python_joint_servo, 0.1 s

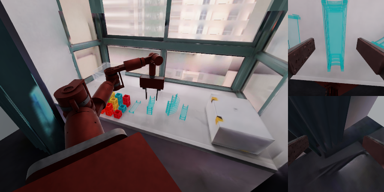R joints 113 -77 -85 -78 17 53 -9, 613 -404 -99, 76 1 -65, 1 -100 0, 94. L joints -5 34 -5 -67 -89 98 -58, 497 628 99, 2 0 -100, 73 -69 1, 69. Torso joints 480. Base. Head 58 33. Camera 78 45 589, 43 71 -55, 86 -52 0
right.servo_j([1.964, -1.350, -1.491, -1.367, 0.301, 0.925, -0.165])
right.gripper.move(0.094)
left.servo_j([-0.087, 0.598, -0.087, -1.176, -1.554, 1.719, -1.015])
left.gripper.move(0.069)
torso.move(0.480)
base.move(0.000, 0.000, 0.000)
head.move(1.019, 0.573)

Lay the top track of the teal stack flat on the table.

left.servo_j([-0.085, 0.608, -0.087, -1.171, -1.552, 1.721, -1.022])
left.gripper.move(0.070)
base.move(0.000, 0.000, -0.001)
head.move(1.017, 0.573)
